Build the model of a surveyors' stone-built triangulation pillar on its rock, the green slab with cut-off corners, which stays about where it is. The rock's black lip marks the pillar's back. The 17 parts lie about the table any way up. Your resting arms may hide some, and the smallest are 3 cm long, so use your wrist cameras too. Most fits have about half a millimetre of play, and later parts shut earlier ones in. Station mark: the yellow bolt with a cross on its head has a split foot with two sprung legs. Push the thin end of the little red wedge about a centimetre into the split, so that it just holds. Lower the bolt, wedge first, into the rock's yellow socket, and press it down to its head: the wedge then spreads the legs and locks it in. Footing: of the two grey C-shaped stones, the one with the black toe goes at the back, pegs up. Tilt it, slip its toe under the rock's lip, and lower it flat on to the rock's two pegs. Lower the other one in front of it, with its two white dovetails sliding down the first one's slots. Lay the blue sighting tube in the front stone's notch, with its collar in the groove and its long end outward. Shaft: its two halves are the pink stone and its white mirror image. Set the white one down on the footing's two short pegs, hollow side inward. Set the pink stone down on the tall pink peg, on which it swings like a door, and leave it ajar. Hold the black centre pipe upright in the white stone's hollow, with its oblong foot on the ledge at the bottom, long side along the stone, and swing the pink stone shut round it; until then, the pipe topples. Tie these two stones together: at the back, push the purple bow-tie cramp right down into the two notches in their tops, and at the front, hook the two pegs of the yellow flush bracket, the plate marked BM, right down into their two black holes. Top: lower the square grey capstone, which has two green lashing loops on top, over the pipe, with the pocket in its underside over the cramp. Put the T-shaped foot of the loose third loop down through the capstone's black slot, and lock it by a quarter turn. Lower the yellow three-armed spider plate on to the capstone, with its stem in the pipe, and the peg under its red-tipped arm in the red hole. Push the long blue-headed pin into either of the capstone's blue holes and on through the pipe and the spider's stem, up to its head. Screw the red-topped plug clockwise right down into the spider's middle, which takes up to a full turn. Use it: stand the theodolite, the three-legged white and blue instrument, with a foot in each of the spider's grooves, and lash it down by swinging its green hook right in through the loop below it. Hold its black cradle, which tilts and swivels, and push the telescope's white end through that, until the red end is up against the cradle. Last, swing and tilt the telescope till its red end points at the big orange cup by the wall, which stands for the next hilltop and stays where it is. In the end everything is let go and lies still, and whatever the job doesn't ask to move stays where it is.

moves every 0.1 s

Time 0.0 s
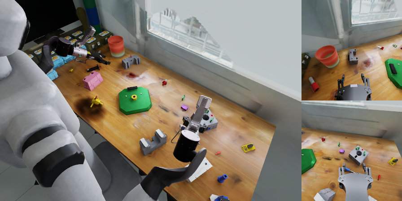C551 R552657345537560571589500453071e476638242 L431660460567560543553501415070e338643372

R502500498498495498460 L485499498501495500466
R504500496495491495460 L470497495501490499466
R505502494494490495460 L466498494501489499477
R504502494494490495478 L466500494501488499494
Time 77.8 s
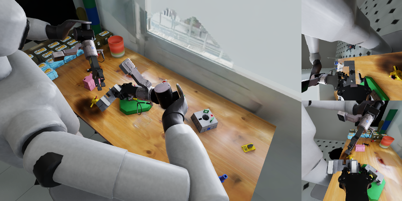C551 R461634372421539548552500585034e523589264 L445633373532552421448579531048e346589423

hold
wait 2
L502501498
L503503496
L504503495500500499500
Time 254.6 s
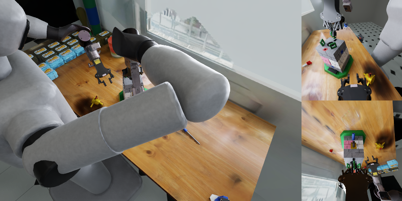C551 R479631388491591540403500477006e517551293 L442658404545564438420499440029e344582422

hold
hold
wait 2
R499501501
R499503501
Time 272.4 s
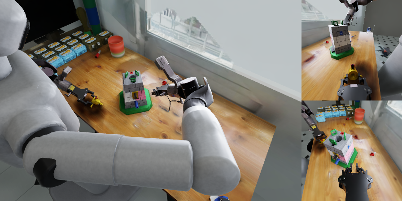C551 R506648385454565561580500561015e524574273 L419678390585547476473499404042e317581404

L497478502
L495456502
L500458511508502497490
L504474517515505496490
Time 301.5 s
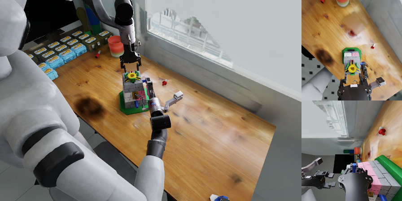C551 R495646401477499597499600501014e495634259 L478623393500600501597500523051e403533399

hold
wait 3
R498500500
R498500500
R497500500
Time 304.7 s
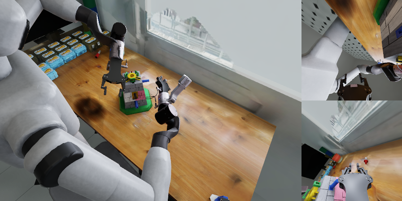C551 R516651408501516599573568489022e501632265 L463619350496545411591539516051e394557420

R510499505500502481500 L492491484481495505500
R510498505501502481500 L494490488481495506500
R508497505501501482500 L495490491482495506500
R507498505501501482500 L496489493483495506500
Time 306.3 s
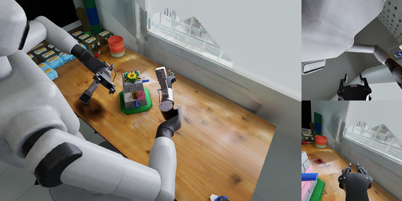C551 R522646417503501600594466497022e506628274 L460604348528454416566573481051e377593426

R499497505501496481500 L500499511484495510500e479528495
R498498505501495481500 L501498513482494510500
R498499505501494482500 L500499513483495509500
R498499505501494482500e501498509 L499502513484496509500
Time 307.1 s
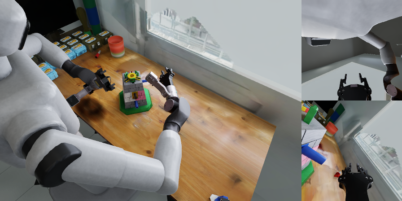C551 R519646420486502599563423510022e509624281 L461605360554432450550573454051e363609421

R497502504499493482500 L499510517484496510500
R498503504499493482500 L498513518483496510500e478518488
R497502504499493483500 L498513519483496510500e475519486
R497505503498493483500 L498514521483495510500
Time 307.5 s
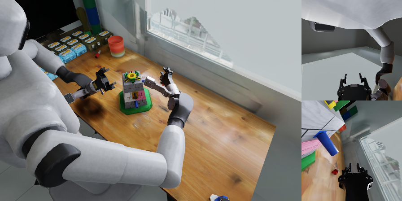C551 R517648422478509597540410518022e511621284 L461610367566431470543567439051e356615417

R497505503498493483500 L497514520483496510500
R497506503498492483500 L496517519483496510500
R497506503498492483500 L495519519484496509500e478511486
R499507502497492483500 L495521518484496509500e476511484
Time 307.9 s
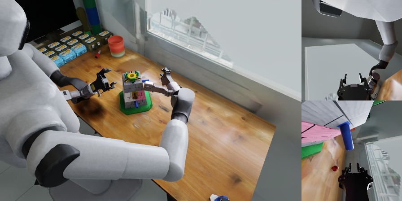C551 R516652422470519594514404524022e513617288 L460617375576436490538557427051e350617413

R499507501496492483500 L494521522483495510500
R501508501496492483500 L493522520483496510500
R500509501496492484500 L492523519483496509500
R501509501495493484500 L491525518483497509500e480504488
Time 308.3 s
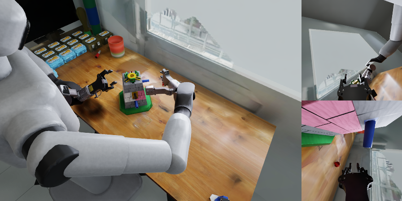C551 R516656423466532588488405530022e515613292 L458626384584447510536542417051e343618410

R501509500495493483500 L491526518483497509500e478503486
R503510499494492483500 L489526521483495509500
R504511499493492484500 L489527519484495509500
R505510499493493484500 L488528518484496508500
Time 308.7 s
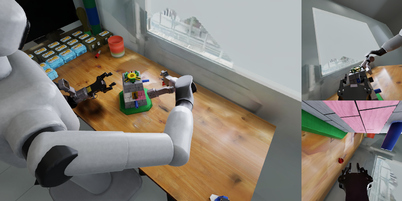C551 R517661422467548581462414535022e516609296 L454637393589462527538526411051e337618407

R505510498493493484500 L488529517483496508500e485497492
R506511498493493484500 L489529518484496508500e485497492
R507510498493494486500 L489527519486495507500
R505506498495496490500 L492519513490497505500
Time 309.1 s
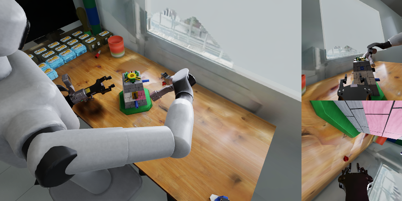C551 R519665421472562574443428538022e516605300 L450649400590479539541510409051e333617405

R505505498496497492500 L494515510492498504500
R504505498496497492500 L494515510492498504500
R504505498496497493500 L495513509493498503500
R504504498496498495500 L496510507495498502500e495499497
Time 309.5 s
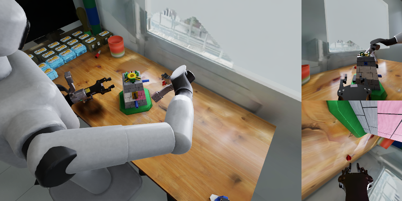C551 R521667421476568569434436540022e517603302 L448654403589488543544502410051e332616405

R503503498497499496500 L497508506496499502500e495500497
R502502499498499496500 L497508506497499502500
R503504498497498495500 L498504504
R504505498496497493500 L499501502
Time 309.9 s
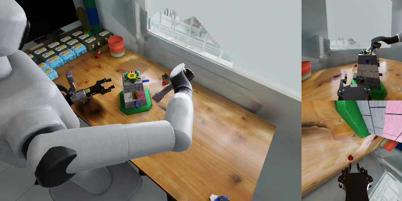C551 R522668420479572566429442541022e516602303 L447657405589491544545500410051e331616404

R505506498496497492500 L499500502
R505506498496497492500 L499500502
R504504498496498495500
R502501499498499498500
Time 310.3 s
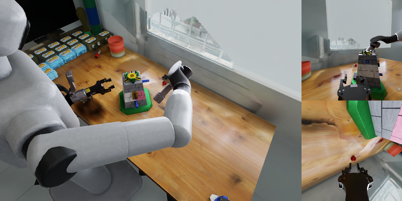C551 R523670420483576562423450541022e516600305 L447657405589491544545500410051e331616404

Re499504499
R501501498
hold
hold
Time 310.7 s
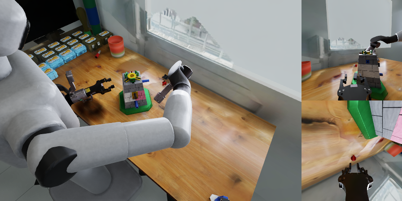C551 R524670420483577562423451541022e516601305 L447657405589491544545500411051e331616404

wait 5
R499503502
R499505503
R497506504500501500500
R497507504
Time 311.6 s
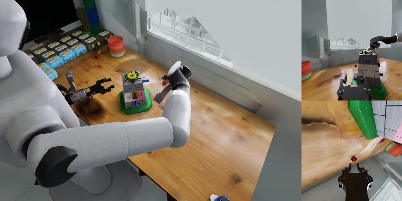C551 R523672421484577562423451541022e515602306 L447657405589491544545500411051e331616404

R497507504
R498507504
R499506504
R498505504
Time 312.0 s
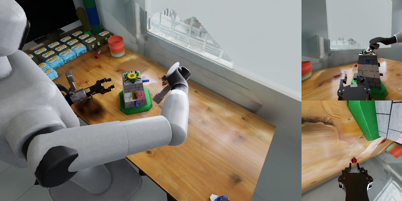C551 R523674422484577562423451541022e514603308 L447657405589491544545500411051e331616404

R498505504
R498506504
R499505504
R499505504
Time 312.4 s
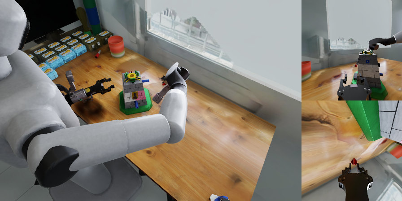C551 R522676423484577562423451541022e513604310 L447657405589491544545500411051e331616404

R499506505
R499505504
R498505504
R498505504
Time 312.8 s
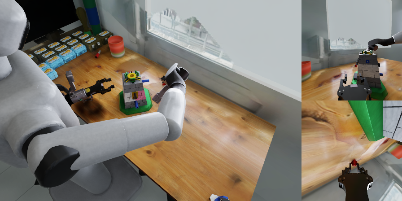C551 R522678425484577562423451541022e511604312 L447657405589491544545500411051e331616404

R498505504
R499505504
R499506504
R498505504
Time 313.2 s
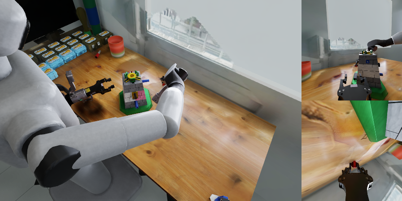C551 R522679426484577562423451541022e510605314 L447657405589491544545500411051e331616404

R499503502
hold
hold
hold
hold
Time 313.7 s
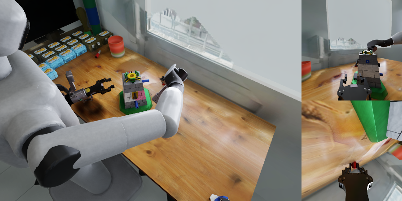C551 R521680427484577562423451541022e509605315 L447657405589491544545500411051e331616404

R499500500500501500477
R500500500500501500477
R500500500500500500487
R500500500500500500491
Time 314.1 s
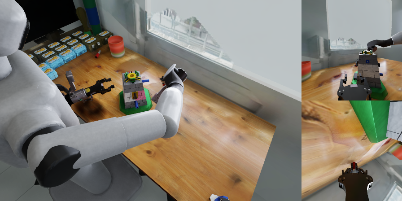C551 R521680427485577562423451542009e510605314 L447657405589491544545500411051e331616404

R500500500500500500491
R500500500500500500491
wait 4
R500478498
R501456497
R497449496498504505491
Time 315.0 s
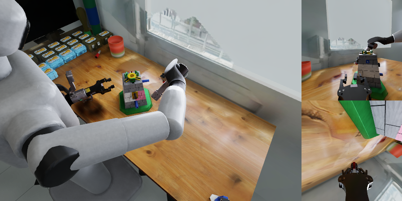C551 R521671425484578561425451544009e512602311 L447657405589491544545500411051e331616404

R490456493495507509491
R485464491494508511491
R485466490493509512491
R485468490492510512491
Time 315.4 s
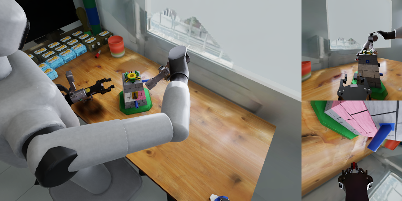C551 R515657421478581554441445559009e515599308 L447657405589491544545500411051e331616404

R485468491493510512491
R485470490493510512491
R486472489492510512491
R485472490492509512491
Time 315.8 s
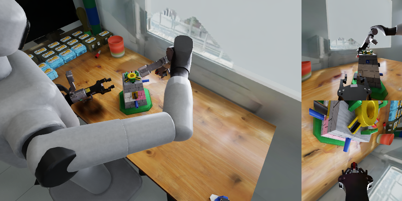C551 R508646416471583547461444574009e517596307 L447657405589491544545500411051e331616404

R485472490493509511492
R485473490493510511491
R485474489492510512492
R485474489492510512491e506479494
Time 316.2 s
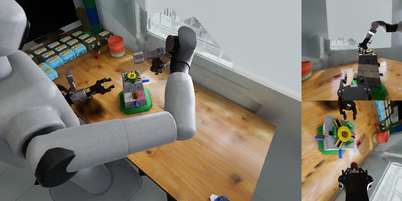C551 R501636411462582542483449584009e518593305 L447657405589491544545500411051e331616404

R485475489493510512491e507476493
R488477488492510511491
R487479488492509512491
R485478489492509512491
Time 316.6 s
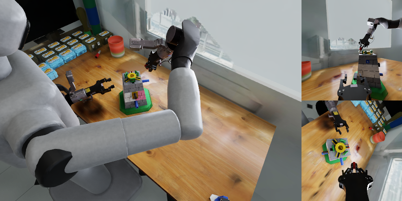C551 R495628407453579538505459591009e520587303 L447657405589491544545500411051e331616404

R485478489492510512491e505482491
R484478489492510512491e505479490
R488481488492510510491
R486482489492510511491
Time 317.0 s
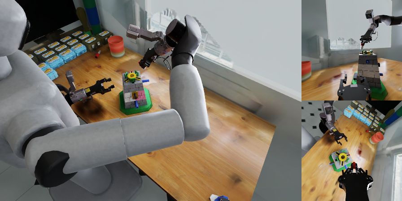C551 R488620402445575536525473593009e522582299 L447657405589491544545500411051e331616404

R484482489492510512491
R484481488492509512491e504488488
R484482488493509513491e504487486
R487486489492510511491
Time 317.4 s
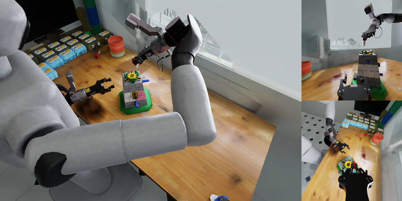C551 R481613398436568536542491590009e523579295 L447657405589491544545500411051e331616404

R486489488491510511491
R491501493495506507491
R497512497
R499515499
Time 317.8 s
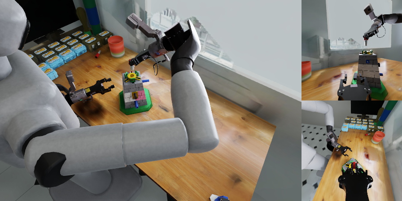C551 R478614395433565537548500587009e523580292 L447657405589491544545500411051e331616404

R499512499e501497497
R500510499e501494497
R501508499
R500506500
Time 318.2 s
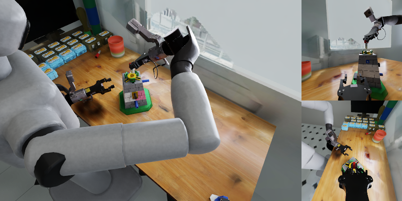C551 R478618395433565537549500587009e524580291 L447657405589491544545500411051e331616404

R500506500
R500507500
R500506500
R500503500
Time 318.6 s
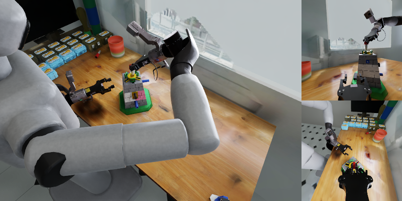C551 R478620395433565537548500587009e524581291 L447657405589491544545500411051e331616404

Re500495499
Re500494499
hold
hold
